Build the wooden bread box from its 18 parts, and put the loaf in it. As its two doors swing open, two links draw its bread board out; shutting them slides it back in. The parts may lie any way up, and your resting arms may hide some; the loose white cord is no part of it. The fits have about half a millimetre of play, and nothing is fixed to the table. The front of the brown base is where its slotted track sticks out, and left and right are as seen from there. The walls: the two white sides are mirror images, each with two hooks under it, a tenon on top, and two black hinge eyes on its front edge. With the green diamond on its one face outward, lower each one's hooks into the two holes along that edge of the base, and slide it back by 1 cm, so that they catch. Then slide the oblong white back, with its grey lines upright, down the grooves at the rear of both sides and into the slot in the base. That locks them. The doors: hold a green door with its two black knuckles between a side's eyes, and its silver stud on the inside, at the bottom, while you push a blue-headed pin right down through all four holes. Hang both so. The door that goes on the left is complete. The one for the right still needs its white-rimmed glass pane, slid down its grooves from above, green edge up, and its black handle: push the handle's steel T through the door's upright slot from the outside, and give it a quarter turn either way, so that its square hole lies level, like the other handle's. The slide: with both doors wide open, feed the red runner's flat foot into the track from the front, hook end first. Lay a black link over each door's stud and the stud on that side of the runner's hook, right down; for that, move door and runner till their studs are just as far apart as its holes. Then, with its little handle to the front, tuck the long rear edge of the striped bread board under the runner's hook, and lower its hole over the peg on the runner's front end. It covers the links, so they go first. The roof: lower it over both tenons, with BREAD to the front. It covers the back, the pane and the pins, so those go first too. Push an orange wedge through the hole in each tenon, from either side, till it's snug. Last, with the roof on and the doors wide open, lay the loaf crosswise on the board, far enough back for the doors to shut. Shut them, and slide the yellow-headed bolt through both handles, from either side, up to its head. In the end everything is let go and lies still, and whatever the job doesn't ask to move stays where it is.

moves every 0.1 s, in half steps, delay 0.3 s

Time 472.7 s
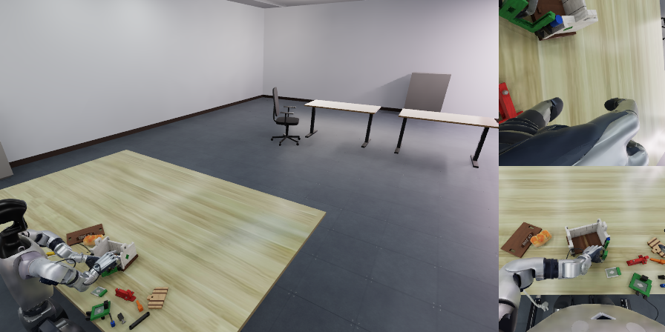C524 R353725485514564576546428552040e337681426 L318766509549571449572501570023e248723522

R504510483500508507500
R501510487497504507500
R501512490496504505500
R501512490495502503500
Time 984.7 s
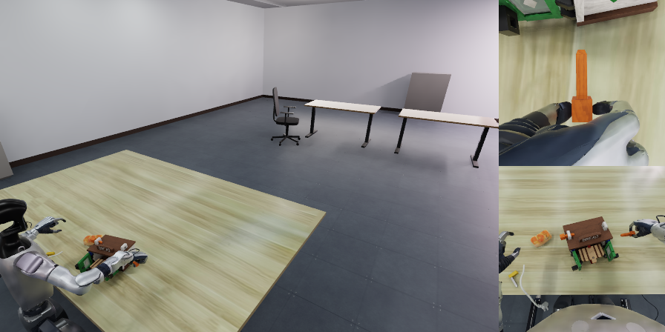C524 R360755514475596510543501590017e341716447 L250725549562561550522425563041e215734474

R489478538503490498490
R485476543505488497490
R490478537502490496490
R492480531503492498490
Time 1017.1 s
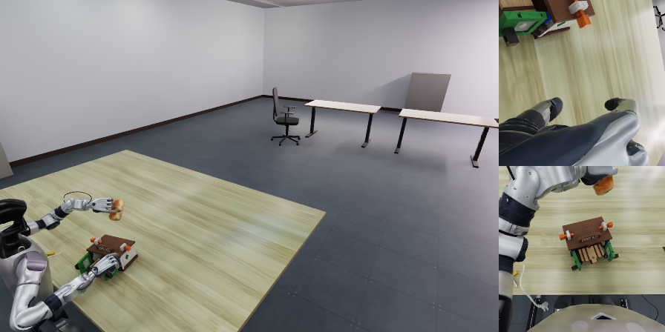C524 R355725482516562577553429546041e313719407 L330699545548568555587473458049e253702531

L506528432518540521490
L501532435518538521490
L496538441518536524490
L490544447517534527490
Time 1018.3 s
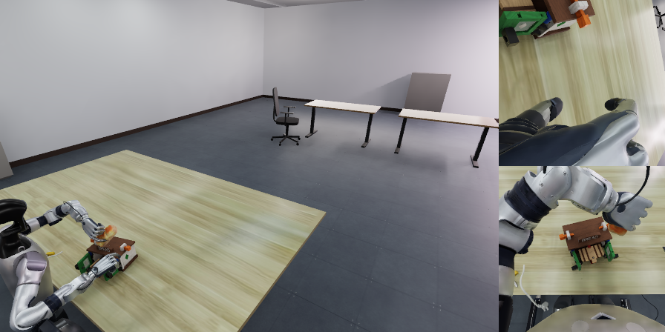C524 R355725482516562577553429546041e313719407 L327714514552575541542519411049e260694529

L464554480517526534490
L460552490516522537490
L458550494519522538490
L455550500518518539490
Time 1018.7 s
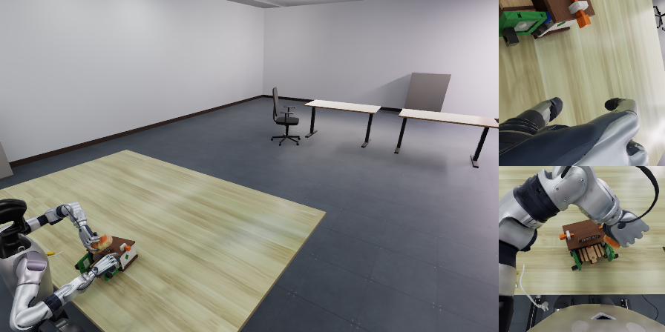C524 R355725482516562577553429546041e313719407 L321722508545580539521533408049e263692528

L454552503518518539490e512474490
L453550509519516540490e514470489
L451552512519514540490
L453566516516508540490
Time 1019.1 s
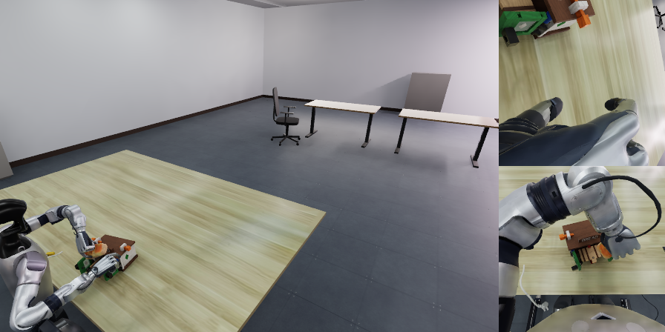C524 R355725482516562577553429546041e313719407 L314729506534584542499545411049e266689526

L458572520517506534490
L470560519513502525490
L480554517509500513490e507504496
L491550515504496507490e503504498
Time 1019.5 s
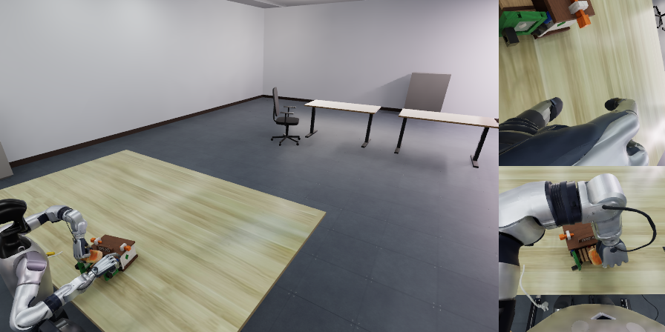C524 R355725482516562577553429546041e313719407 L307738506521585548480551416049e269687524

L495548510
L497542507
L497534507
L498528508
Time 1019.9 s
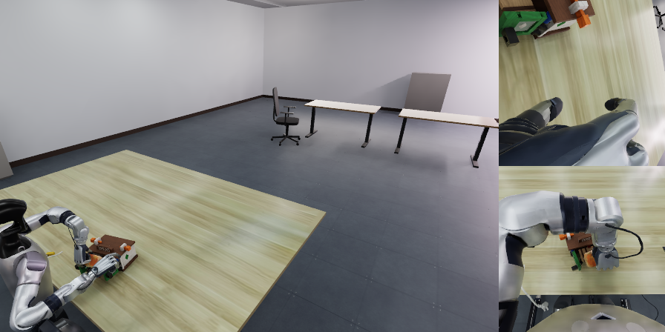C524 R355725482516562577553429546041e313719407 L305745508517584551477554419049e271688523

L498524508
L499524510
L499524510
L498524511
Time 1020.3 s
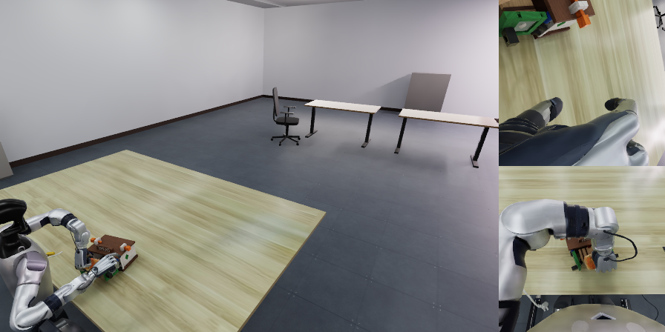C524 R355725482516562577553429546041e313719407 L305751507516585550477552418049e271691523

L496518509e502498499
L496512509e502494499
L497508507
L495506503
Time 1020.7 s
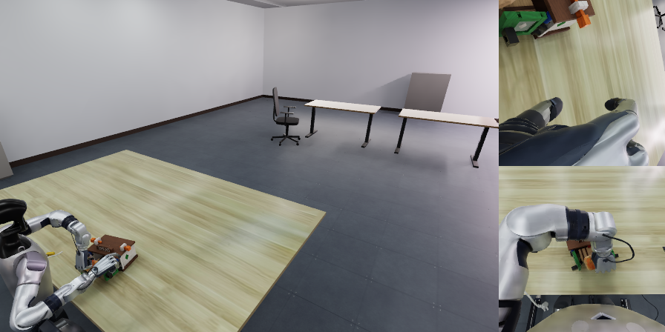C524 R355725482516562577553429546041e313719407 L305754508517585551477553418049e271693523

L496504505
L496504505
L498504504
L498502504
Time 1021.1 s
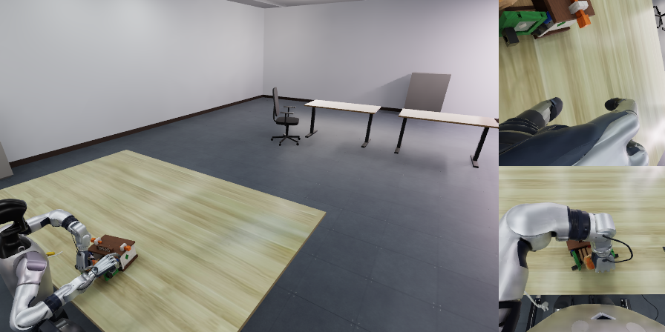C524 R355725482516562577553429546041e313719407 L305754508516584551477554419049e272692522

hold
hold
hold
hold
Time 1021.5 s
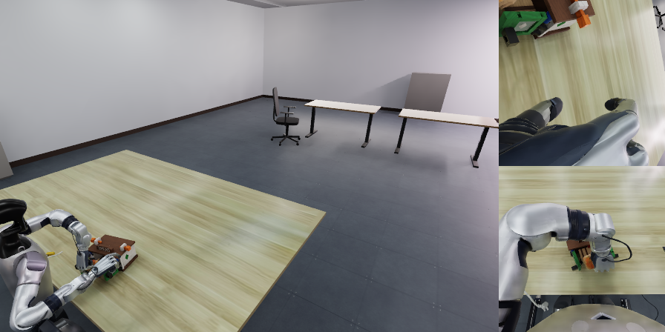C524 R355725482516562577553429546041e313719407 L305754509515584551478554419049e271692522

L504504510500502500490
L506508517
L507508519
L508506521503504498490
L506506517
L507506519e507486493
L508504516e509482492
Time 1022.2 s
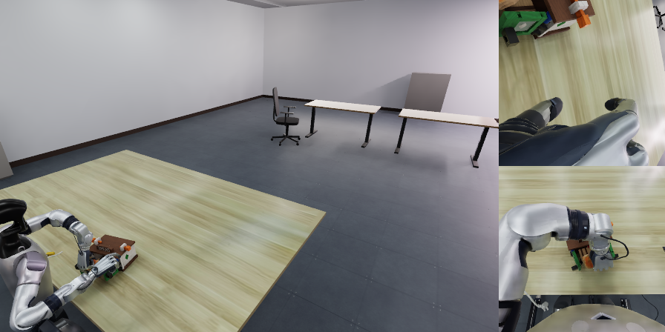C524 R355725482516562577553429546041e313719407 L305755510515585550477552418049e272692522

L507508515
L504514510
L504512510
L503506508
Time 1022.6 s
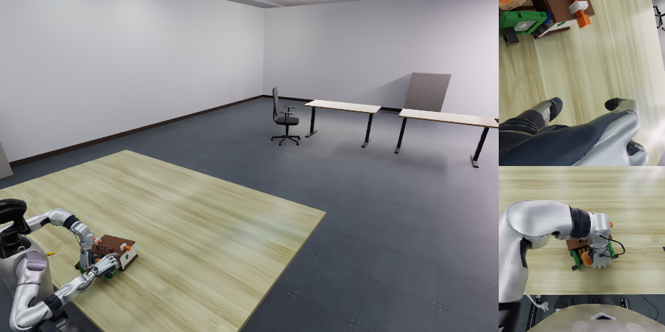C524 R355725482516562577553429546041e313719407 L306757513516584551476553419049e272691522

L502502506
L502500506
L502500506
L502500506
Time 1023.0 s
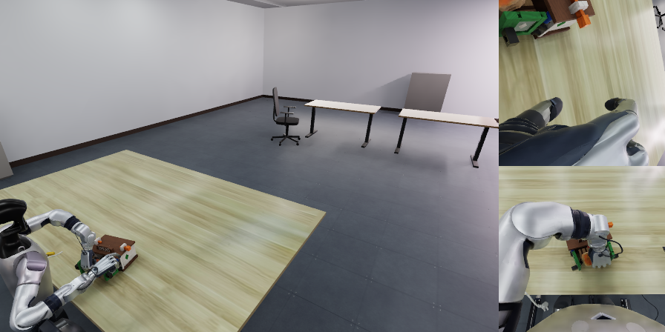C524 R355725482516562577553429546041e313719407 L306758514515585550477552418049e273691521

L502500503
hold
hold
L500500500500502500523
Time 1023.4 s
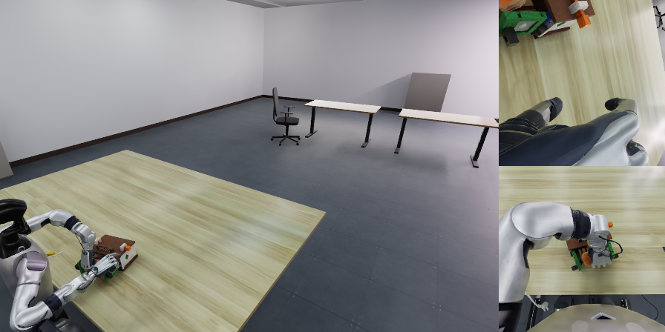C524 R355725482516562577553429546041e313719407 L306758514516585550476552418049e273691521

L498500497500502500523
L498500497500502500520
L498498497500500500505
L498498497
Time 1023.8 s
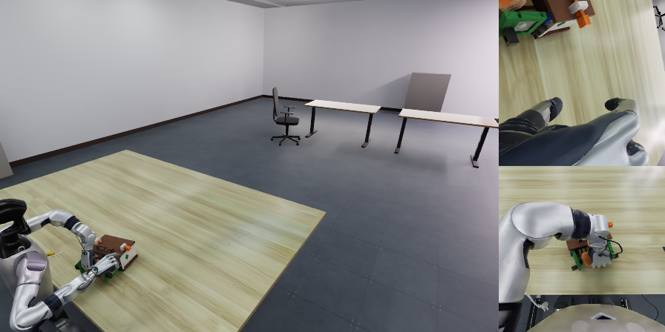C524 R355725482516562577553429546041e313719407 L306758514516585551476553419063e273691521

hold
L500498496
hold
hold
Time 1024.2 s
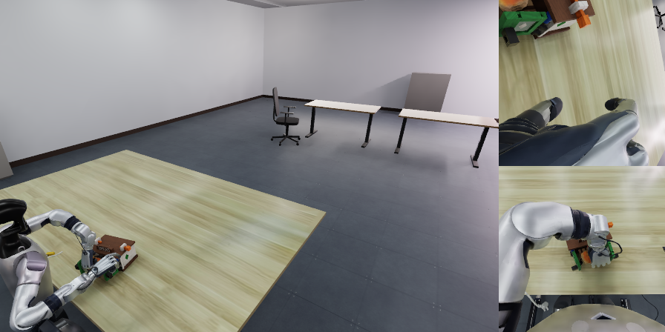C524 R355725482516562577553429546041e313719407 L306758515516584552477554419066e273691521

hold
L498482489
L495466482
L492456472
L489454469
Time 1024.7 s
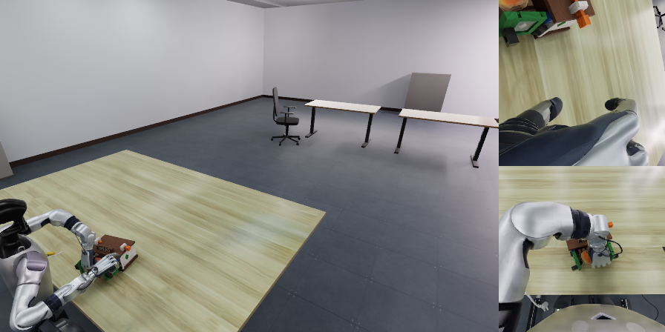C524 R355725482516562577553429546041e313719407 L307757514517584552477554419066e272690521

L492470477
L496486486
L498500494
hold
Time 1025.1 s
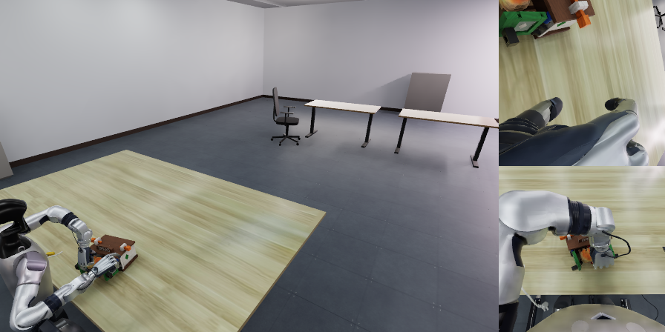C524 R355725482516562577553429546041e313719407 L305750511517584552477555420066e272686522

hold
L489496505492488491477
L480492513486476483477
L472488516480470477488
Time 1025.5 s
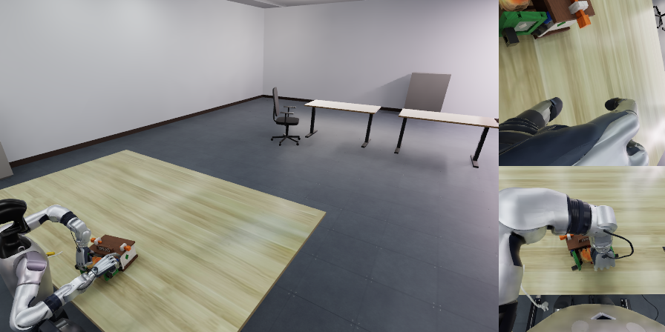C524 R355725482516562577553429546041e313719407 L305750510517584552476554419066e271686522

L474488507479472475500
L475486506479472475500
L475486506479470475500
L477486508480470472500
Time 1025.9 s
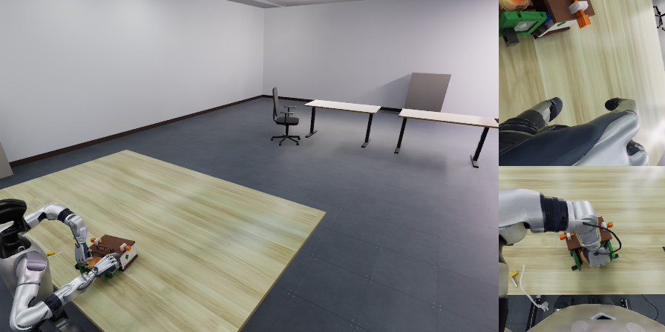C524 R355725482516562577553429546041e313719407 L301748515517586548497549413045e260686528

L477486508480470472500
L479484508480472472500
L479482508480472472500
L478482510482470471500
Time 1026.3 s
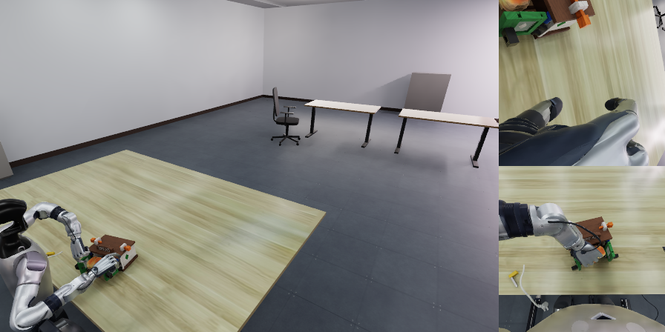C524 R355725482516562577553429546041e313719407 L295746518521588542522538410045e245688532

L478484510480470472500
L479482508480472472500
L480482510480470472500
L479482511482470471500
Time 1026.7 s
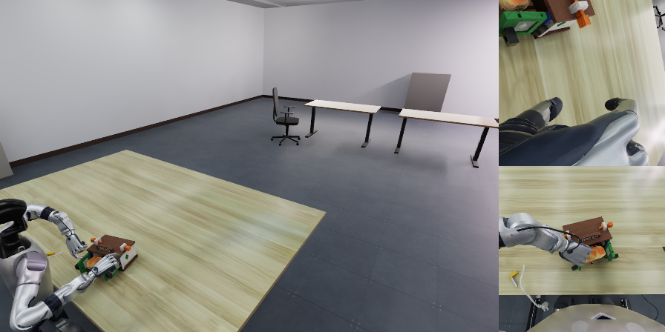C524 R355725482516562577553429546041e313719407 L290744521526589538545524414045e231689531

L479482511482470471500
L479482511482470471500
L479482511482470471500
L477482512482470471500
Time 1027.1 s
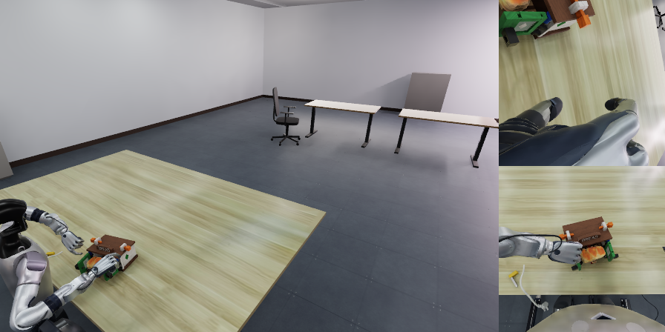C524 R355725482516562577553429546041e313719407 L285742525532588535564507423045e219689527

L475484513480468472500
L475486513480468472500
L474486514480468472500
L474486514480468472500
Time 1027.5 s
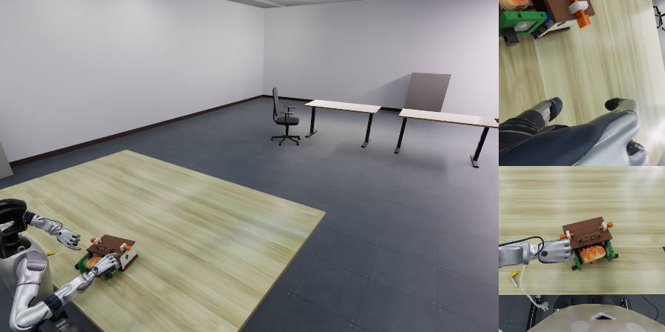C524 R355725482516562577553429546041e313719407 L280739528539586533577489437045e212688521

L472486516480466472500
L472488516480466472500
L470488517480466472500
L470488517478466474500
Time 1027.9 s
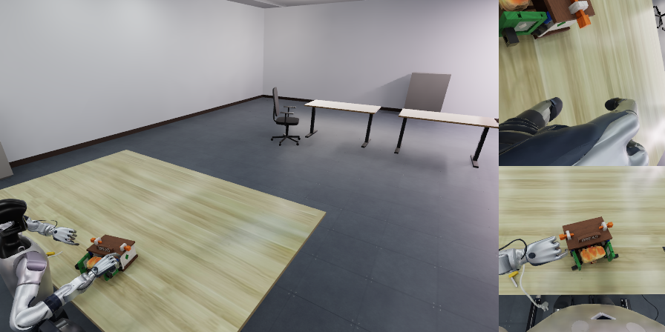C524 R355725482516562577553429546041e313719407 L276737531545583532584473453045e208687518

L469490515479466475500
L468490516479466475500
L468492516479466475500
L468492516479464475500
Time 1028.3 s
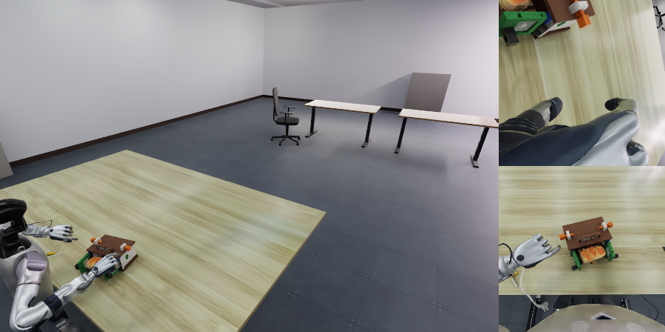C524 R355725482516562577553429546041e313719407 L271734535552579533585453477045e206686515

L466492514478464476500
L465492515478464476500
L465492515478464476500
L465494515478464476500
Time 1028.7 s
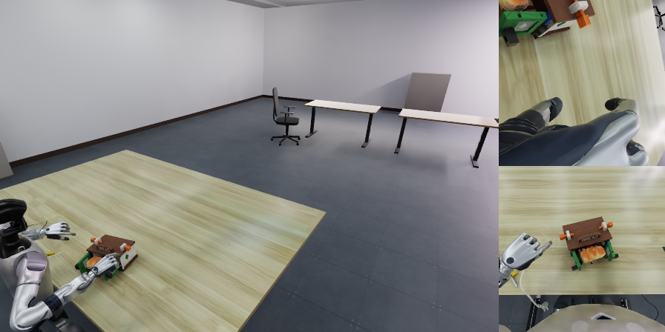C524 R355725482516562577553429546041e313719407 L267732538557575535580440497045e205686514

L465494515479464478500
L465496515479466478500
L464496514479466478500
L464496514478464476500
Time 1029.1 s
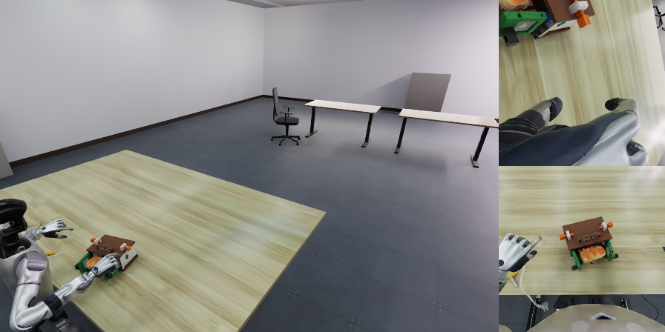C524 R355725482516562577553429546041e313719407 L262729541560570539568430519045e204685513

L464496514476464477500
L467498512477468479500
L470498509481472481500
L475498506483476485500
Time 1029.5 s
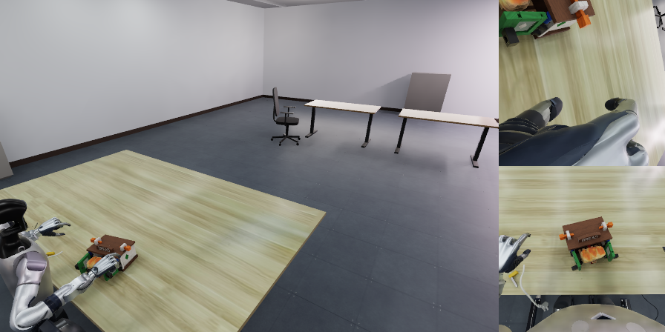C524 R355725482516562577553429546041e313719407 L256727545562564545549424542045e204684512

L482502502489484490500
L484502501490488492500
L487502501490488492500
L483502504487486491500
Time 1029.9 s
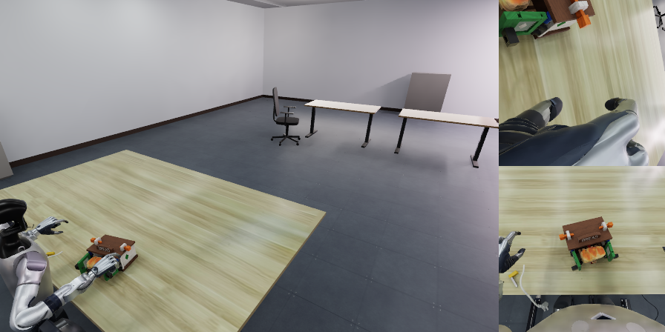C524 R355725482516562577553429546041e313719407 L253725548561562549534423554045e204683511

L483500504489484490500
L484502501490488492500
L489504498492492495500
L492504495
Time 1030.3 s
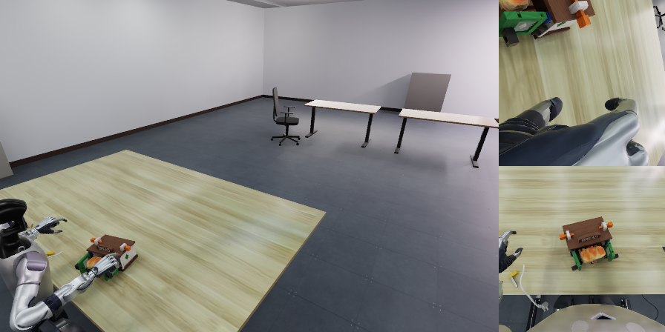C524 R355725482516562577553429546041e313719407 L251725549561561550527424559045e204683511

L497504495
L497504495
L497506495
L496506493
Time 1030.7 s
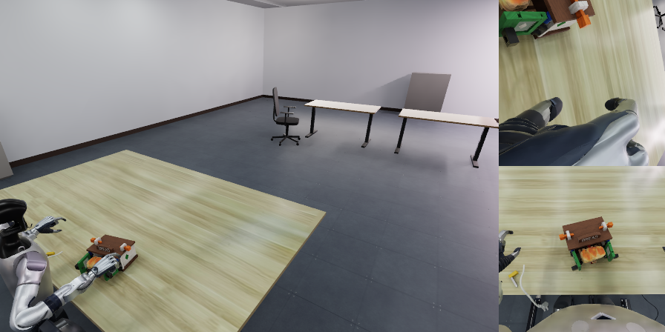C524 R355725482516562577553429546041e313719407 L250724550561560551522425562045e204683511

L497506495
L498504497
L497504499
hold
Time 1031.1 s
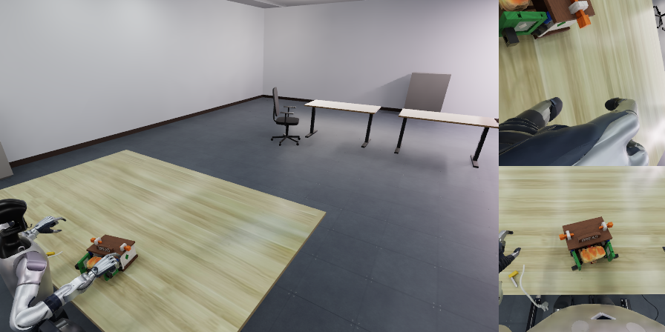C524 R355725482516562577553429546041e313719407 L250725549561561551521425563045e204682511

hold
hold
hold
L501458521501500502460
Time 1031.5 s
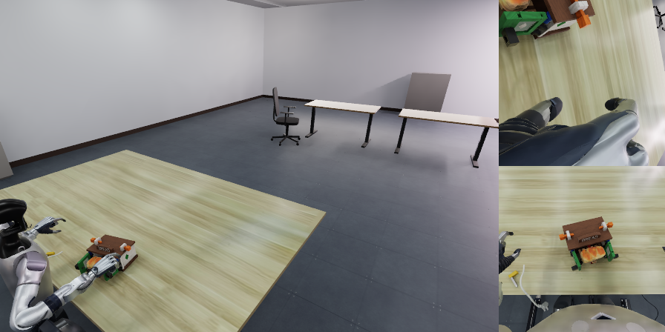C524 R355725482516562577553429546041e313719407 L249725549561561551522426564045e204681510

L503416541503500501460
L514394544498508497482
L527404530487518491500
L532442506482530490500
L534474486481536489500
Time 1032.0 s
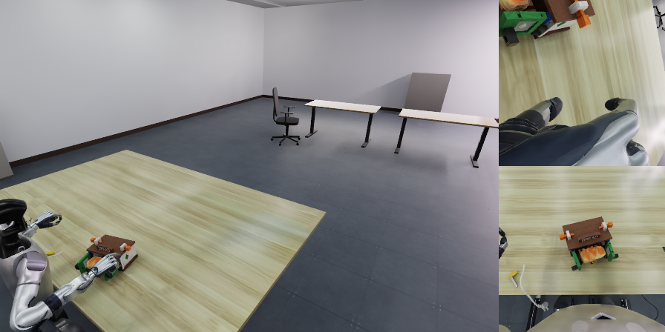C524 R355725482516562577553429546041e313719407 L249714555560561552522425562000e203677505

L534504468479542490500
L531510463483542492500
L529518460484544494500
L528522458485542495500
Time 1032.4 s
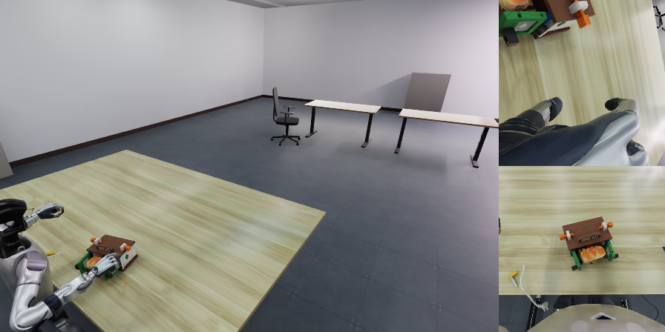C524 R355725482516562577553429546041e313719407 L254708554570562535528431566000e203673500

L526522459486544497500
L525522461487544499500
L523522462488544500500
L521522463488544500500
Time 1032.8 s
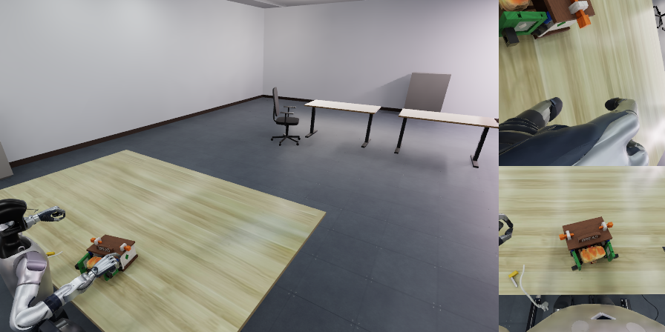C524 R355725482516562577553429546041e313719407 L259711547579561507543436564000e203675503

L522522464491544501500
L521520465494546502500
L520518468497546502500
L520514468499546503500
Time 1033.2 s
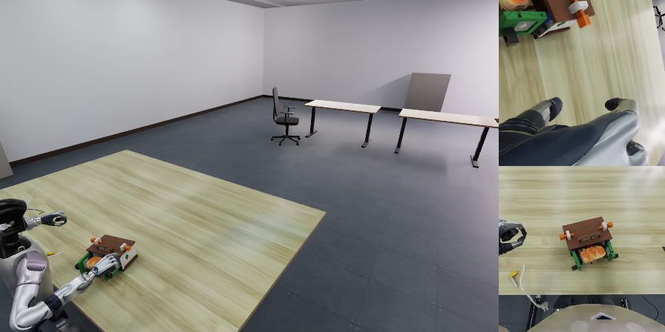C524 R355725482516562577553429546041e313719407 L263716540578560481559441556000e204679509

L519514471501544502500
L519514471502544503500
L519514474505544504500
L518512476508544505500
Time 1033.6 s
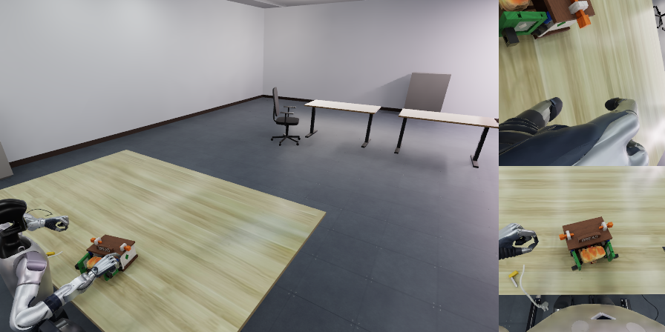C524 R355725482516562577553429546041e313719407 L267720533568560458573444539000e207685515

L517512478508544505500
L517510478508544505500
L515510479510544505500
L516508480512544504500e533530526
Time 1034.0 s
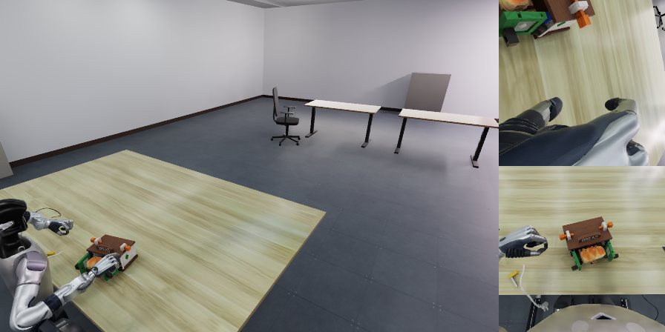C524 R355725482516562577553429546041e313719407 L270724528555562444581445520000e210689520

L514508481515542505500e536528522
L515504486515540502500
L513502487518540503500
L511502488518538503500
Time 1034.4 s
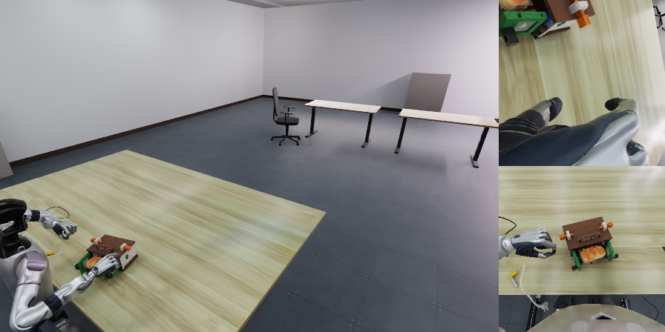C524 R355725482516562577553429546041e313719407 L272727523536566434586449495000e217694526

L508500495514528500500
L508498495514524500500
L511498495514524500500
L511496495514526500500
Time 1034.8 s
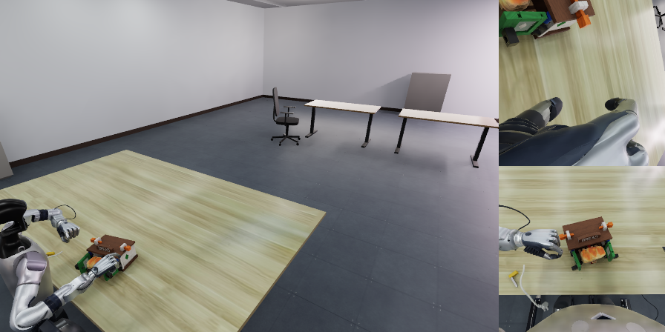C524 R355725482516562577553429546041e313719407 L274730520518572433583452471000e223698529

L510500494517530501500
L508500495522534500500
L504502495517524501500
L501498497509514499500
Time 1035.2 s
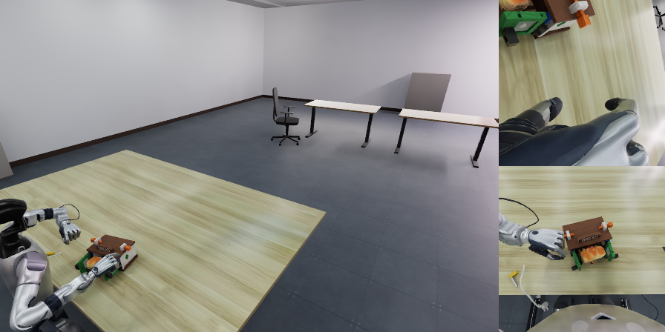C524 R355725482516562577553429546041e313719407 L275731519507577436578456456000e228699531

L503494501
L506492501
L507490500
L506490501
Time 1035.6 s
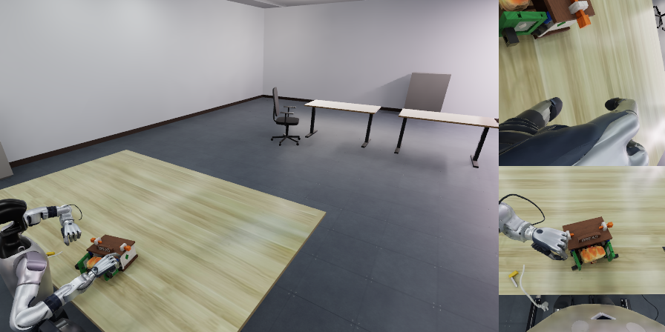C524 R355725482516562577553429546041e313719407 L275732518498581442573461444000e232697532

L504490500
L504492500
L502496499
hold
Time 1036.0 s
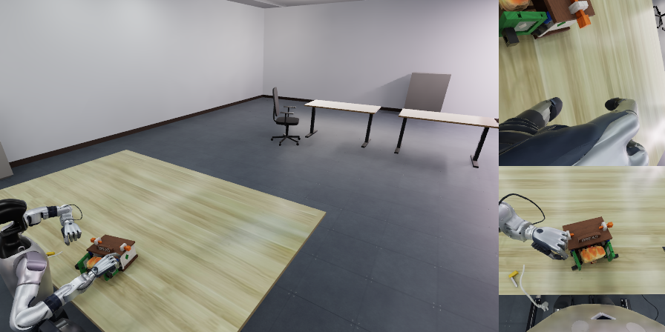C524 R355725482516562577553429546041e313719407 L276731519499582442572460443000e233697532

hold
hold
L501502494508512502500
L502506492517526504500
